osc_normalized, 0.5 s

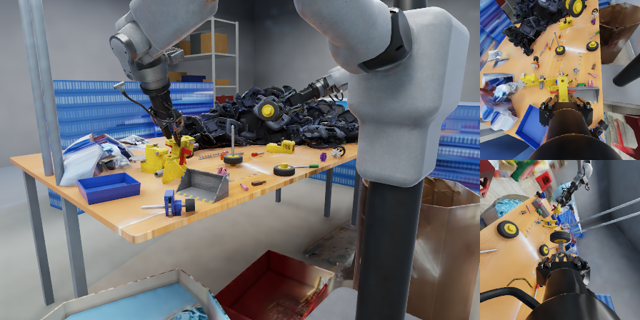R 477 -99 206, 52 76 -40, 47 14 87, 30. L 457 362 148, 30 -46 -84, -95 -19 -23, 28. Camera -249 853 295, 67 -71 -23, -73 -68 0

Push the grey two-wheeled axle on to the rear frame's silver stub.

[-0.008, 0.003, 0.290, 0.040, 0.163, 0.206, 1.00, 0.069, -0.310, 0.118, -0.153, -0.161, -0.086, 1.00]
